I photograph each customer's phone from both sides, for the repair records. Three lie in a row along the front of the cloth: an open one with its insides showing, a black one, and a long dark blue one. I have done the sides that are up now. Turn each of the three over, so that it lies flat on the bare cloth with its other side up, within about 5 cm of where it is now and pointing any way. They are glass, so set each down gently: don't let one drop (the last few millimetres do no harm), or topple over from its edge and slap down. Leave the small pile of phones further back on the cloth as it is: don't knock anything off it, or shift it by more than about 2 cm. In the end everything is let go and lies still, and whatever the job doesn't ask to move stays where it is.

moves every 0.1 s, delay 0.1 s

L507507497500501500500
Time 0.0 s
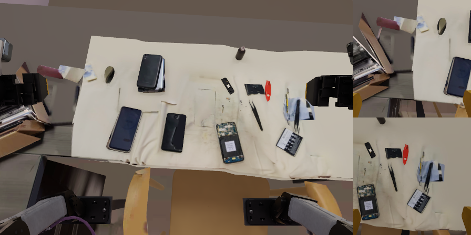C572 R589630309498588547600501501093 L411629310499588548600499503093

L515515494500503500500
L523523489500504500500
L529521488502504501500
L526517490504503501500
L525518492505502501500
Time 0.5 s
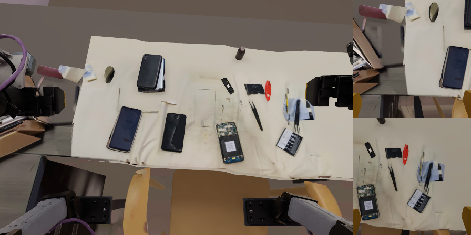C572 R589630309498588547600501501093 L420640306504590543600499494093

L524521493505501501500
L525523493504502500500
L525522494505501500500
L525523496505501500500
L526523496505501500500
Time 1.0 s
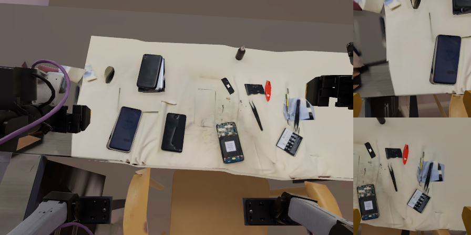C572 R589630309498588547600501501093 L431651301506591541599499487093

L526523497505501500500
L525523497505500500500
L525523497505500499500
L524524499505500499500
L524525500505500498500
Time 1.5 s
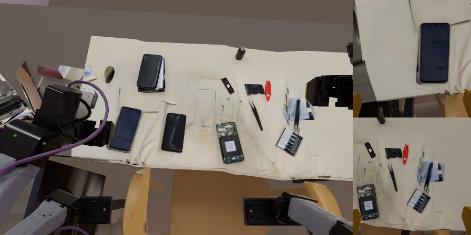C572 R589630309498588547600501501093 L442664297508592539598500479093

L523523502506500498500
L516514504506499498500
L514511507505498498500
L512510508505498499500
L512514506503499500500
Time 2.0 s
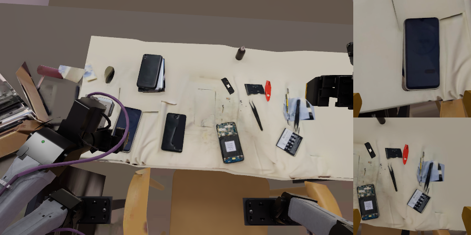C572 R589630309498588547600501501093 L450673296510591541597500476093

L509513504503500500500
L507510505
L506508506503499500500
L506507506
L505507505
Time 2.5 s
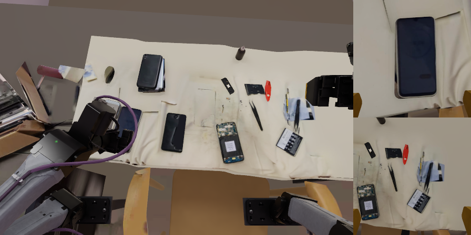C572 R589630309498588547600501501093 L453678296511590541597500475093

L503508505
L502508505
L501506504
L501503504
L500500503
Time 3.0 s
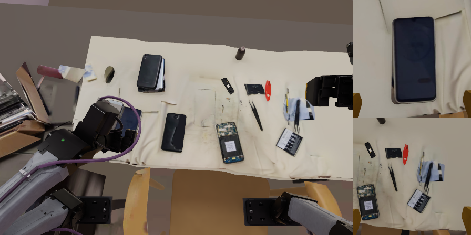C572 R589630309498588547600501501093 L454681297511590541597500474093

L500500503
L500501502
L500501502
hold
hold
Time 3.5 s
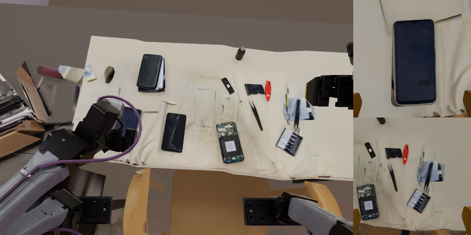C572 R589630309498588547600501501093 L454681298511590543597500475093

hold
hold
hold
L503512506
L506524512
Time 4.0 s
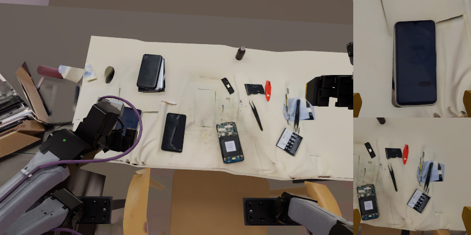C572 R589630309498588547600501501093 L454681298510590543597501476093

L507535518
L508534522502501498500
L510526524504501496500
L509513521505501496500
L509509519505502496500
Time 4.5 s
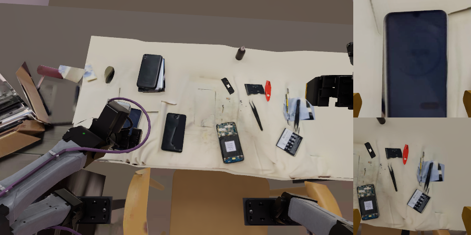C572 R589630309498588547600501501093 L455696302507591540597503477093

L507508516504502496500
L505512513502502498500
L503511511501502498500
L503508510501503498500
L503506509501502498500
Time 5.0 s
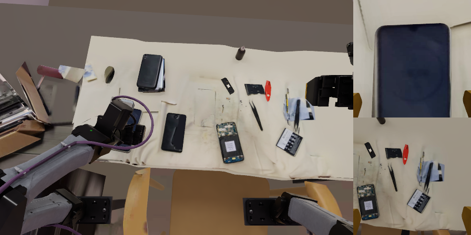C572 R589630309498588547600501501093 L457701307508590543597502477093

L503507507500503498500
L503506505500503498500
L502506505500503498500
L502506505
L502505504
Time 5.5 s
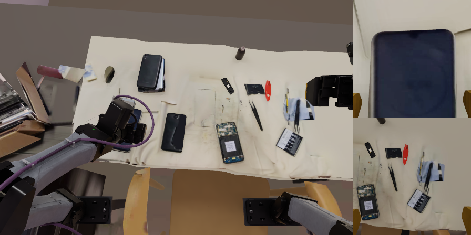C572 R589630309498588547600501501093 L458703309509589545597502477093

L501503503499502499500
L501502501498502499500
L500502500498502499500
L500502500498502499500
L500502500498502499500
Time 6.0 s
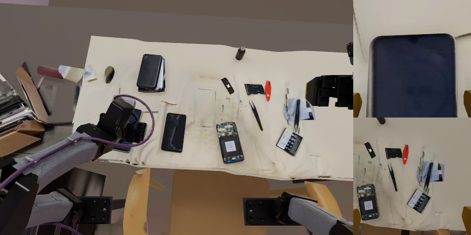C572 R589630309498588547600501501093 L458704309509589545597501477093

L500502500498502499500
hold
hold
L500500499
hold
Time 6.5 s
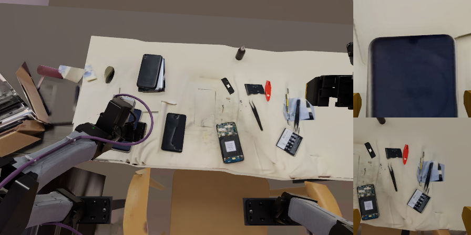C572 R589630309498588547600501501093 L458704310511589544597500476093

L500500499499501501472
L500500499499500501472
L499500498499500501485
L499500498499500501486
L500500498499500501486
R491505501500500505500 L501487499
R482511501501500510500 L502473499
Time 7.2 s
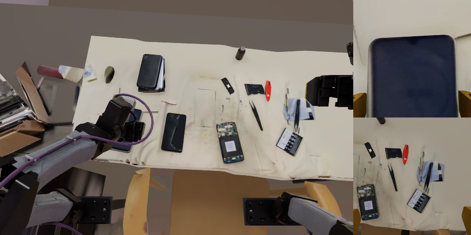C572 R589630309498588547600501501093 L458704310511589544597500475080

R470518502501501517500 L505466501499499493490
R461518503503501522500 L507460504501497484490
R455514504506501524500 L513458507502496476490
R453512506507501526500 L517457511503494472490
R452511507507501527500 L522457513503494469490
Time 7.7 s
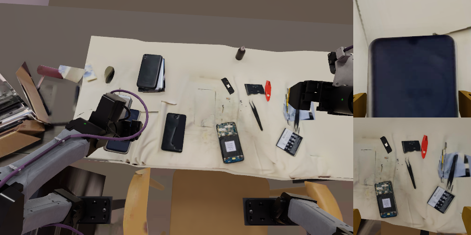C572 R579640308482588543598520499093 L457698308517591538597491477080

R452510508507502527500 L526456513503495468490
R452510508507502528500 L528455515503495467490
R452508508507502528500 L531453517504495466490
R453507509507502528500 L533451519506494465490
R452505510508501528500 L535448522508494464490
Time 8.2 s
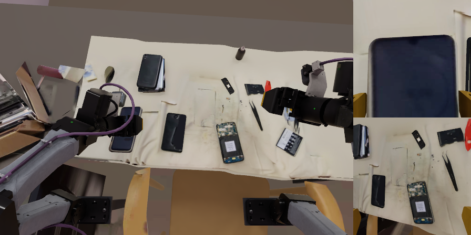C572 R563650308459579545588548496093 L462693307539586533592463488080

R452504510508501528500 L536447523509494463490
R452503510508501529500 L535450522508494463490
R453501511508502529500 L535454519508495464490
R453499512508502529500 L534457517507495464490
R453497512509502529500 L534458516506495464490
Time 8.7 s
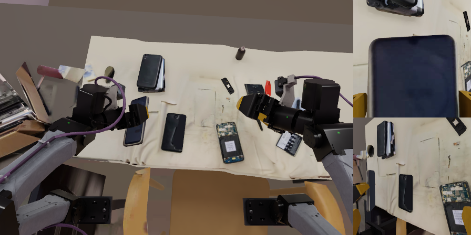C572 R545662308437563546568573493093 L472684312563567539574433497080

R454494512510502530500 L535459516506495464490
R454492512510502530500 L536459515506496464490
R454489513510502530500 L536458514507496464490
R453488514510501530500 L538455512508497463490
R454489514510502530500 L538452511510497462490
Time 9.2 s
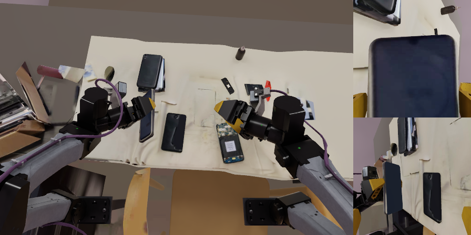C572 R528671308422542547543590491093 L480683316576548544550414508080

R469481514511503523500 L529451510511499469490
R473475514512504522500 L526449508512499470490
R476471515513505522500 L523448507513498471490
R474481511511504520500 L524453504512499473490
R483484507508504515500 L517458501512499478490
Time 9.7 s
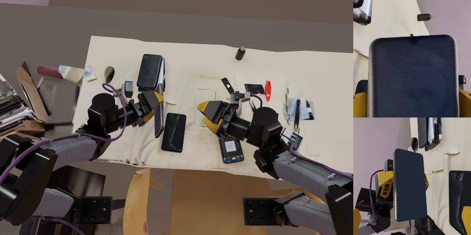C572 R517673309416524548523597492093 L488681319582531547529405511080

R487477508510505515500 L513455503513498479490
R488475507510505514500 L511455503513497480490
R487484505507504512500 L511459502512497481490
R489486504506503511500 L509461501511497483490
R492485504506503510500 L507461501511497483490
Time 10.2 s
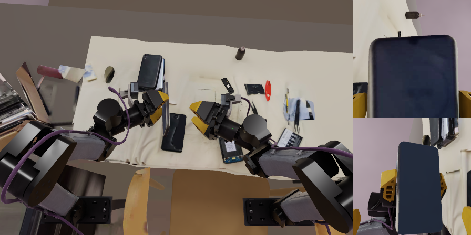C572 R510673310414512550511599494093 L493680320585520549517402512080

R492485504506503509500 L506461501512497484490
R491486504505503509500 L507462500511497484490
R490487504505503509500 L507462499511498484490
R493487505505503508500 L505462499511498485490
R496484506505503506500 L503462500512498487490
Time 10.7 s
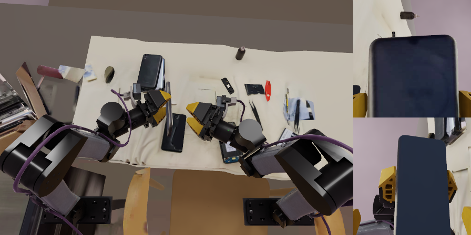C572 R507674310414507551504600494093 L495680320585515550510401512080

R498482506506503506500 L501461500512498488490
R498483505506502505500 L501462499512499489490
R498484505505502504500 L501463499512499489490
R498486505505502504500 L501465499512499490490
R497488504504502503500 L501468499511499491490
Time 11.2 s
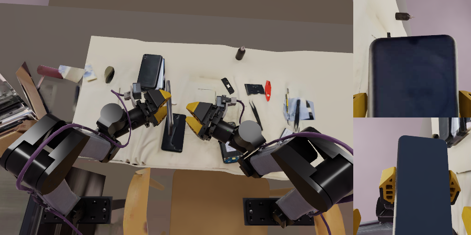C572 R507672310415503552501600496093 L495677320585510552506401510080

R498490503503501503500 L500472499510500493490
R499495502 L499476500509500494490
L499480500507500495490
L500484500506500496490
R500502501 L500489500504500498490
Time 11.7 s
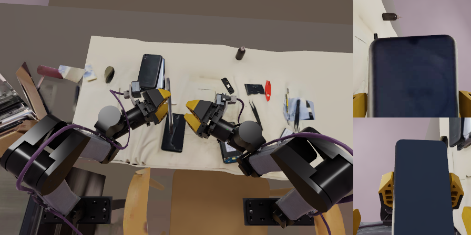C572 R506669311415499553498600499093 L495672320585503552501400504080

R500502501 L500495500
R500502500
R500502500
R500502500 L500503500
R500502500 L500503501
L500503501
L500503501
L500503500
L500503501
L500503501
L500503500
R496500496500499500500 L505501495500502500490
R492500493500498500500 L510500490500504500490
R491500492 L511500489500504500490
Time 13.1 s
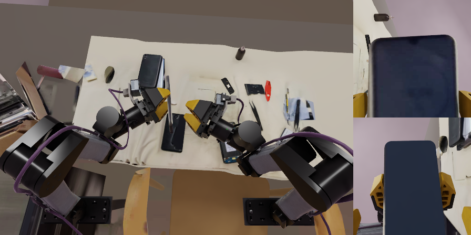C572 R506669311415499552498600498093 L496669319586499552499400501080

R491500492500497500500 L512500488500505500490
R492500493 L510500489500504500490
R493500494 L509500490500504500490
R493500494500498500500 L509500490500503500490
R495500495 L507500492
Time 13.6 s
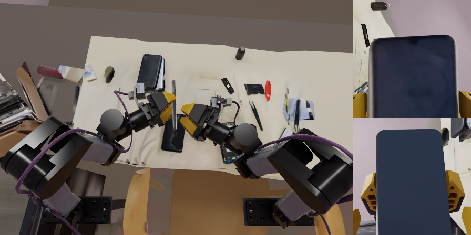C572 R503669308413499550498600498093 L500669316588499548499400501080

R495500496 L507500493500503500490
R494500494500498500500 L506500493
R494500495 L506500493500502500490
R496500496 L505500494
R497500498 L503500497
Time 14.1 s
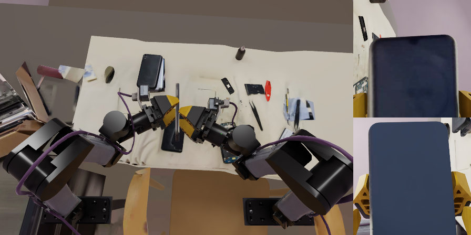C572 R501670306413499548498600498093 L502669314589499545499400501080

R498499498 L502500499
hold
R499499499
hold
hold
hold
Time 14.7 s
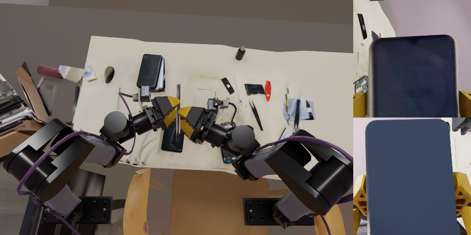C572 R501670306412499548498600498093 L503669313590499544499400501080

R499499500500500500472
R499499500500500500472
R500499500500500500485
R500499500500500500485
R500499500500500500485
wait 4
L500500500500500500514
